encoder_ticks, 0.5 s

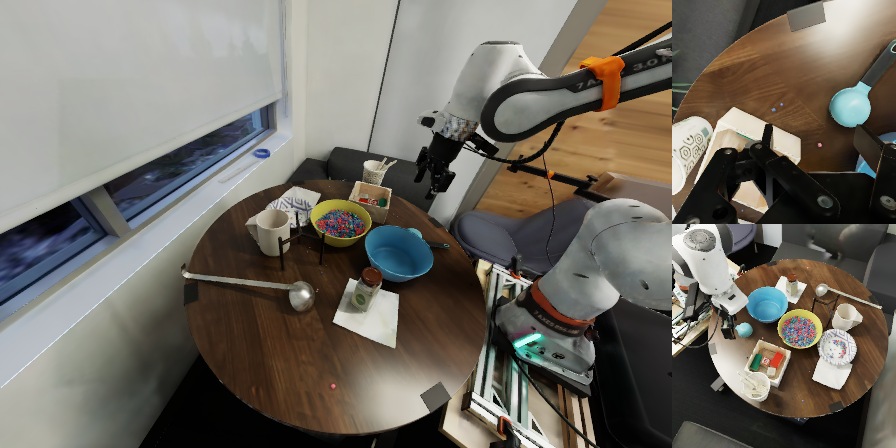R joints 4 -29 -12 -151 -11 129 -46, 399 -66 143, 7 -6 -100, -71 70 -9, 77. Camera 312 572 468, 38 -66 -65, -81 -57 12
2097,1721,1909,331,1925,3511,1520,77

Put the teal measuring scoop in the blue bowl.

2165,1723,1884,260,1945,3557,1389,78
